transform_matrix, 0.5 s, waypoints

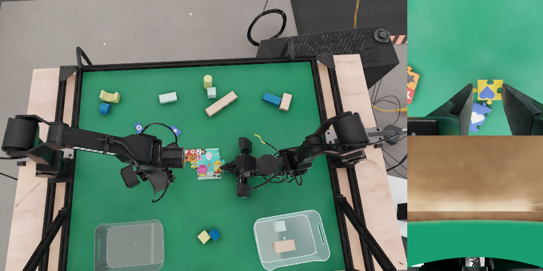R -25 -73 10, 11 90 -43, -99 12 0, 0. L -20 143 34, 0 0 -100, -44 90 0, 24. Camera -204 -12 971, 29 0 -96, -5 -100 -1
right matrix: -0.050 -0.993 0.105 -0.025 -0.426 0.116 0.897 -0.073 -0.904 0.000 -0.428 0.010; gripper: 0.000
left matrix: -0.900 -0.435 0.001 -0.020 -0.435 0.900 -0.002 0.143 0.000 -0.002 -1.000 0.034; gripper: 0.024

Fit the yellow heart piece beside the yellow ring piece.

right matrix: -0.044 -0.993 0.105 -0.025 -0.447 0.114 0.887 -0.076 -0.893 -0.008 -0.449 0.005
left matrix: -1.000 -0.024 0.008 -0.006 -0.024 1.000 -0.002 0.047 -0.008 -0.003 -1.000 0.024; gripper: 0.019
